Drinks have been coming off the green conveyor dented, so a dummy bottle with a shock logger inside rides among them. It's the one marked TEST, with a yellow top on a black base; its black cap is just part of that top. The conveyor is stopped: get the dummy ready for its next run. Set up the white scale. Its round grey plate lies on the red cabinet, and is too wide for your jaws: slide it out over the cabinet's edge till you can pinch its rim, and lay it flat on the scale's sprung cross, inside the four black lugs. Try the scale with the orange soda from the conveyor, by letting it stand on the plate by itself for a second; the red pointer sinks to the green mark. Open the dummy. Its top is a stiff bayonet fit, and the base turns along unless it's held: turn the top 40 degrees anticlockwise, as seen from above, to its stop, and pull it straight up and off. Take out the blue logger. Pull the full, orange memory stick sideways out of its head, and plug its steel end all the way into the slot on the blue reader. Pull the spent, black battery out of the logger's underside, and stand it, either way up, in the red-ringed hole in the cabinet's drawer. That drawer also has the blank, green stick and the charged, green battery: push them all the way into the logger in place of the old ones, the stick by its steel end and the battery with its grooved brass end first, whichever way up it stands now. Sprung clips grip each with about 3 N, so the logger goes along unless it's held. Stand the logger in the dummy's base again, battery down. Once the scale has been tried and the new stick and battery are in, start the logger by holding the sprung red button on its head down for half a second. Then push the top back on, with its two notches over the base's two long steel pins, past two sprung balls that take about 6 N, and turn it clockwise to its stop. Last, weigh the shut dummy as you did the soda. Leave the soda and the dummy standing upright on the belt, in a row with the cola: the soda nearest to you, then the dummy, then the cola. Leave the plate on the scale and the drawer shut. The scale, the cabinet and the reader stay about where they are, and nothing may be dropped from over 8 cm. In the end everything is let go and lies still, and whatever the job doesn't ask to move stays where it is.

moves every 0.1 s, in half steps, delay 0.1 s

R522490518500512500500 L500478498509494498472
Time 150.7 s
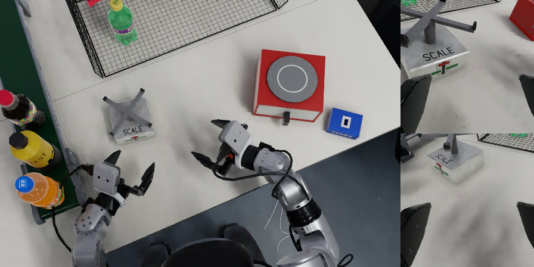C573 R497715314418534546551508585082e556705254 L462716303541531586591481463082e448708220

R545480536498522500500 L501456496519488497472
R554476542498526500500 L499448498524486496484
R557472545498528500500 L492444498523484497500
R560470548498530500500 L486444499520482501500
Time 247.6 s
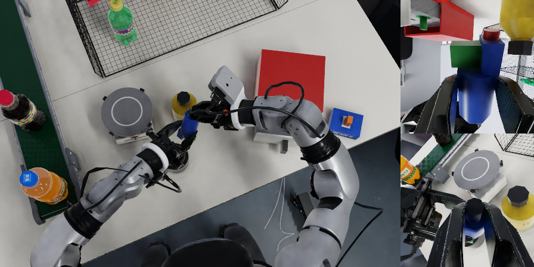C573 R492689319413546519539539583015e558677282 L492700316562537569424504565032e433683251

R498504500502500499485
R498504500500500498485
R501496502
R503488505
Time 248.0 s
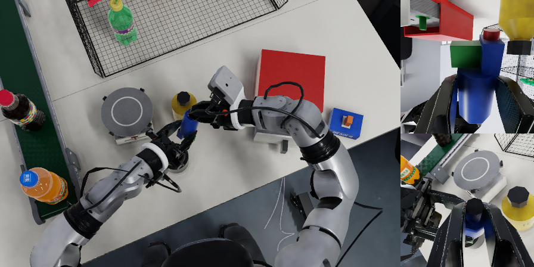C573 R491689319413546519539539583015e558677282 L492700316562537570424504565032e433683251

R507482506
R508478508
R515458516 L500506498
R519438523 L498510500
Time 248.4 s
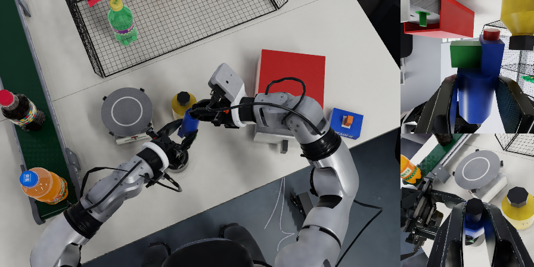C573 R492686320414547518539539583015e558675282 L492699316562535570424504565032e433683251

R544460515508512494490 L498508500
R566498498507520487490
R563508489507518487490
R556498483511516488490
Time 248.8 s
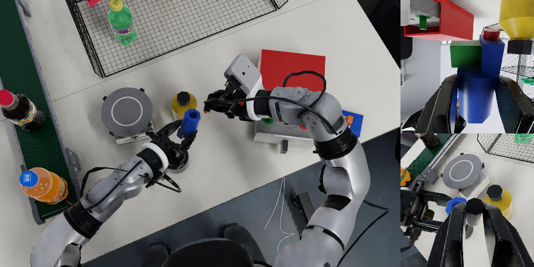C573 R501683323419551527548534581015e562672281 L492700316562537569424504565032e433683251

R563502485514518487490
R562506484511518488490e550494455
R561502486513518489490e547490450
R564502489514520487490
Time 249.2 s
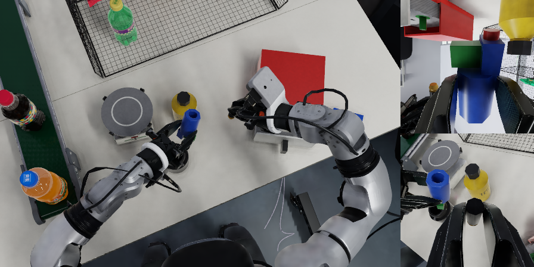C573 R513686320428557540561524576015e570672274 L492700316562537569424504565032e433683251

R558502490513520489490
R561502496515520491490
R564508499515522491490
R565506506517522490490
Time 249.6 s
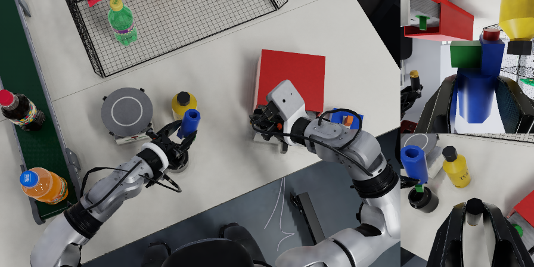C573 R524690318438561550571516568015e576672265 L492700316562537569424504565032e433683251

R565510512517522490490
R568518517515522491490
R566528516510522492490
R567530523512522495490
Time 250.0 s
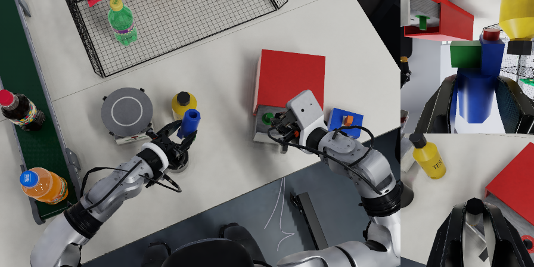C573 R536695319449561561580508559015e579675257 L492700316562537569424504565032e433683251

R566536524510522494490
R566538524510520494490
R549526520507514496490
R541524516505512497490
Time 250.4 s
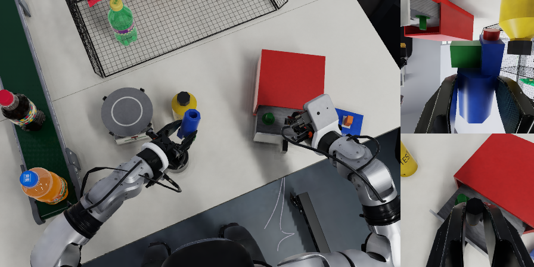C573 R546701322458559569587504549015e579680252 L492700316562537569424504565032e433683251

R536526513503512497490
R534528511501512496490
R529524507501508496490
R525520506500506498490
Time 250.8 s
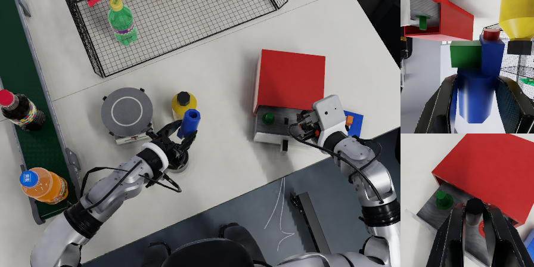C573 R551705324463558573590502543015e579682250 L492700316562537569424504565032e433683251

R522518503500506498490
R519514505500506498490
R518514502
R518514502500504498490
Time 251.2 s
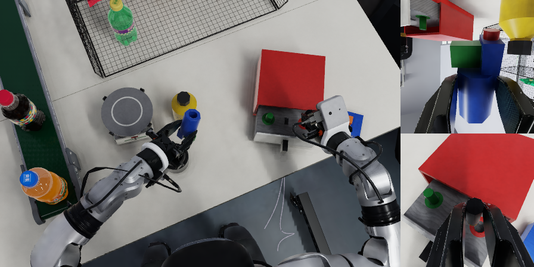C573 R555707325466557574592502540015e579683249 L492700316562537569424504565032e433683251

R516514502500504498490
R512510501
R509506498
R505504497
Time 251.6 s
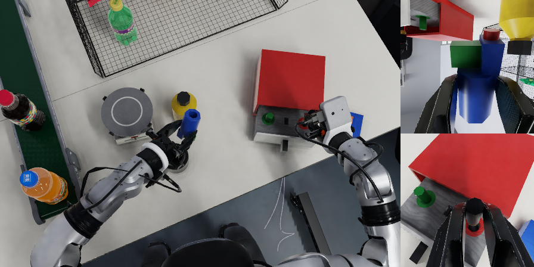C573 R556709326467557575592502538015e579683249 L492700316562537569424504565032e433683251

R504502499
R504502499
R504502499
R502502499
hold
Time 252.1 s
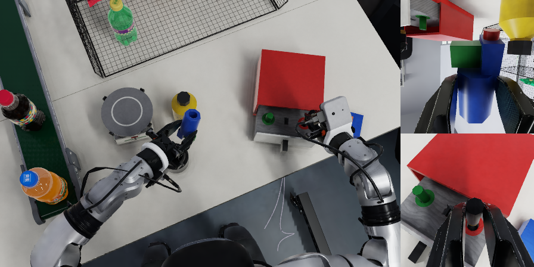C573 R557709326468557575592502538015e579683249 L492700316562537569424504565032e433683251

hold
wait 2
R500512498502500499490
R499526498
R498532500
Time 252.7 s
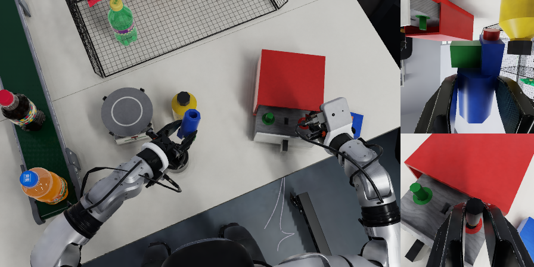C573 R557711326469558575592501538015e579684248 L492700316562537569424504565032e433683251

R498532500
R500536500
R500540500
R500534500
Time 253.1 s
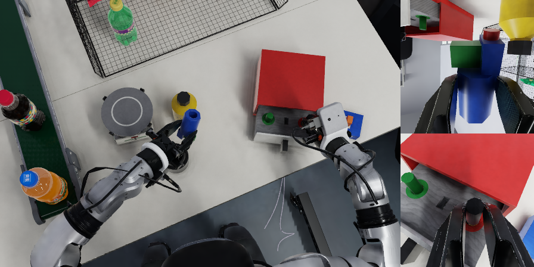C573 R557716326468557576592500538015e578686247 L492700316562537569424504565032e433683251

R500526500
R500516500500502500514
R500508500500502500513
R498504500500500500511
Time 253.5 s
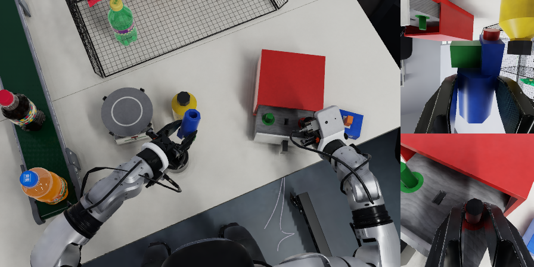C573 R557720326468557576592500538021e577688247 L492700316562537569424504565032e433683251

R499504498
R499504498
R499504498
R499504498
R502480492
R503456486
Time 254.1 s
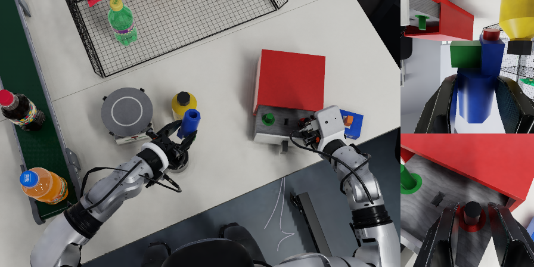C573 R557720326469556576592499538026e577688247 L492700316562537569424504565032e433683251

R472456489
R442468500
R431484504
R438496499497498503500
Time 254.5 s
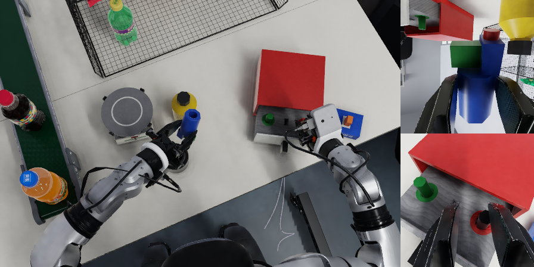C573 R552714325469557576592499538027e577687247 L492700316562537569424504565032e433683251

R449500498
R457500498
R464502497
R469500499
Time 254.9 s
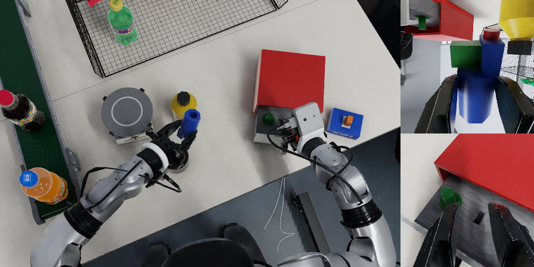C573 R544714325468557576592500538027e575689251 L492700316562537569424504565032e433683251

R473500500
R476500498
R478498499
R475496500
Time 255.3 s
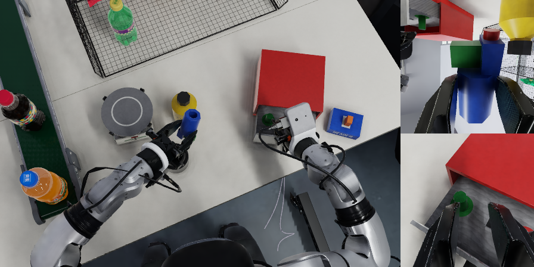C573 R541714325469558575592500538027e574691252 L492700316562537569424504565032e433683251

R477496501
R484498498
R490498498
R492496500
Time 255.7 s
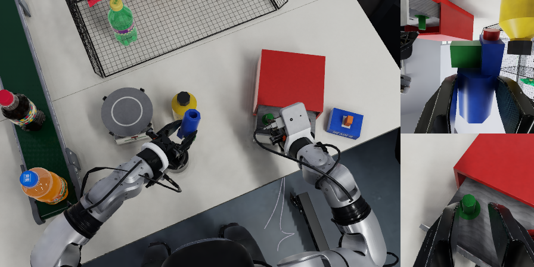C573 R538714325469558575592500538027e573692253 L492700316562537569424504565032e433683251

R494498501
R494498501
R494496501
R494496501
R496498501
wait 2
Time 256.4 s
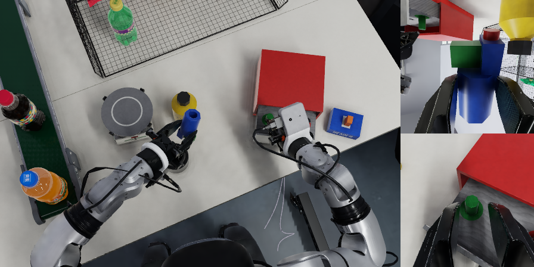C573 R538714325468558575592501539027e572692254 L492700316562537569424504565032e433683251

hold
hold
R496518507499500498500
R490538516
R493538519
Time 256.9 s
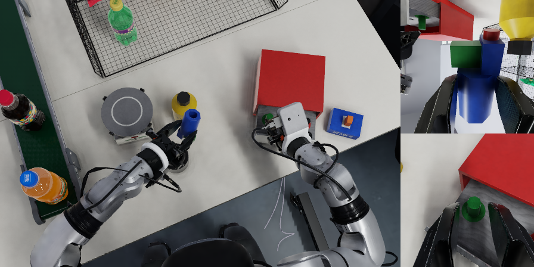C573 R537715326467558575592501539027e572692254 L492700316562537569424504565032e433683251

R496526516
R500510508
R501506502
R504502501500500498473
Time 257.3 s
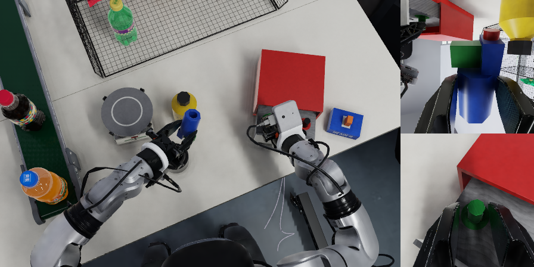C573 R535719328468558575592501539027e570694256 L492700316562537569424504565032e433683251

R504500501500500498473
R504502501499500498485
R504502501499500498485
R502502500500500498485
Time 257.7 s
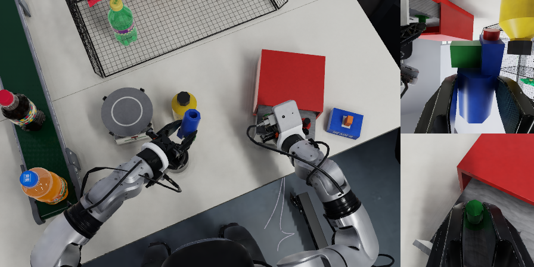C573 R535719328468558575592501539015e570694256 L492700316562537569424504565032e433683251

R502482499
R502462499
R500432498
R500414500
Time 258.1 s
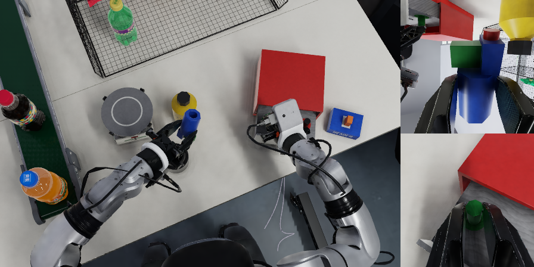C573 R536716328468559574592500539015e571692257 L492700316562537569424504565032e433683251

R487418495499490506490
R471430485495476511490
R458446479492466515490
R450452475491460518490
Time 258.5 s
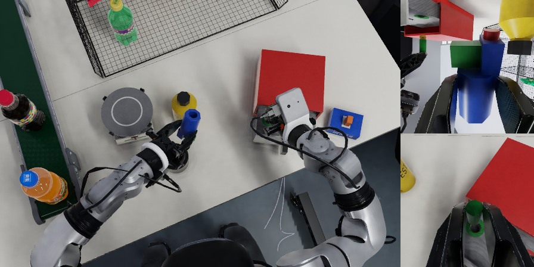C573 R533703327462558572589501546015e572687262 L492700316562537569424504565032e433683251

R447456475489456520490
R447456475489456520490
R440454477487458519490
R437456478485460519490
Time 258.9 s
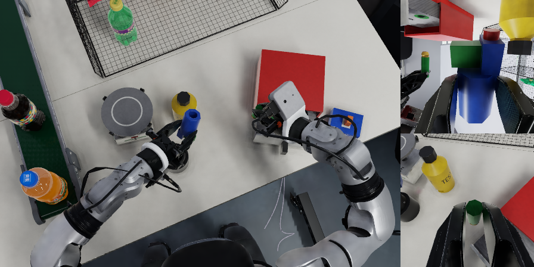C573 R524694323439556556573513567015e573681266 L492700316562537569424504565032e433683251

R431454481479462519490
R422452481475462519490
R416446483470464520490
R414452481467464519490
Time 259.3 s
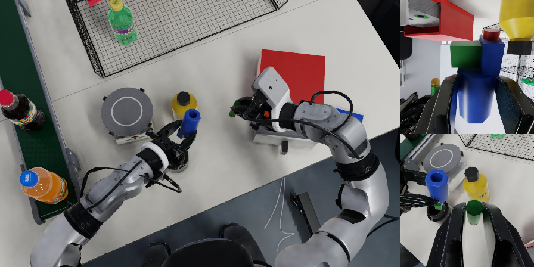C573 R511684321422552535553525581015e568674275 L492700316562537569424504565032e433683251

R444472486474478512490
R479496493484492504490
R499504498e504492499
R496496499e505490497
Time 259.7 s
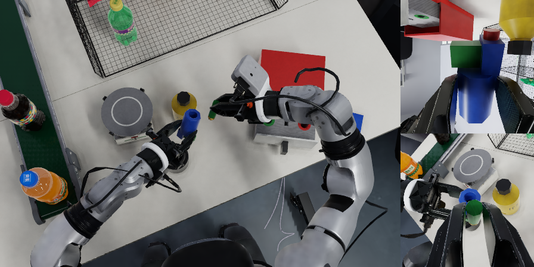C573 R502680319416551519542538582015e562670281 L492700316562537569424504565032e433683251

R494494499
R492488498
R496490499
R498494500
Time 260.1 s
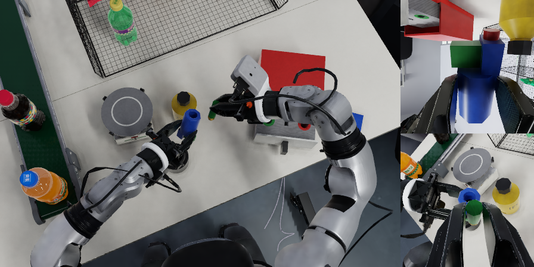C573 R502680319416551518541539582015e562669281 L492700316562537569424504565032e433683251

R500496500
hold
hold
hold
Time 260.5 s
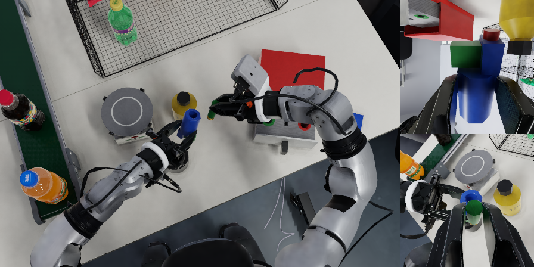C573 R502679319415550518541539582015e562669281 L492700316562537569424504565032e433683251

hold
R484500506
R468500515500500502490
R455500522
R459506525498502501490
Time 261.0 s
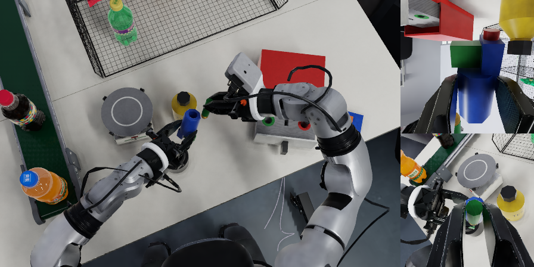C573 R498678320414548517539540583015e560669283 L492700316562537569424504565032e433683251

R475510517
R492516508
R500514502
R498512500e509498496
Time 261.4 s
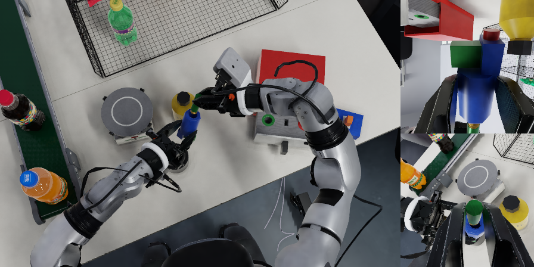C573 R494679322414548517539541582015e556669285 L492700316562537569424504565032e433683251

R497514497e510502494
R494520492
R490526489
R489530487
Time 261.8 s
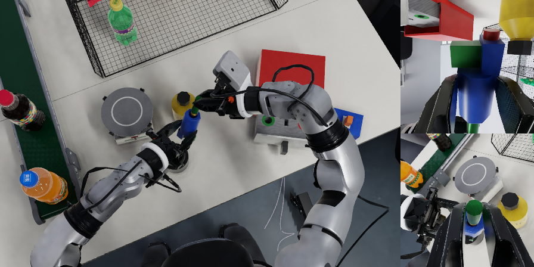C573 R494682322414548518540541582015e557670284 L492700316562537569424504565032e433683251

R489532487
R490528489
R493518494
R495516495
